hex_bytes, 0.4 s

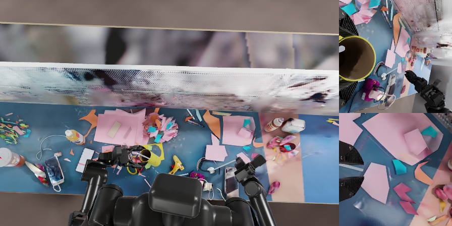R 455 1399 189, 23 89 40, 62 18 -76, 20. L -122 1299 204, 92 38 12, 19 -14 -97, 73. Camera 1489, 1 94 34, 100 -1 0

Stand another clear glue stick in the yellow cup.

72E867A084F372EA18CDD800800800800800800548
